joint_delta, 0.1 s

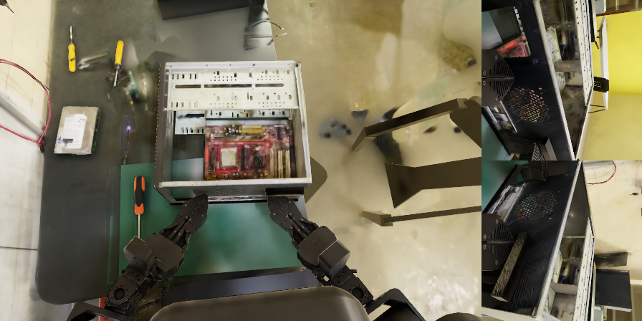R joints 54 -21 11 -133 -1 -3 7, 287 -94 98, 82 49 -29, 51 -86 -1, 0. L joints 47 22 -7 -136 3 8 -17, 299 66 106, 76 -58 -31, -61 -79 1, 0. Camera 151 -4 817, 31 -4 -95, -11 -99 0

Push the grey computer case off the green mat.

R508499501500503493498501 L499500500501501502500500
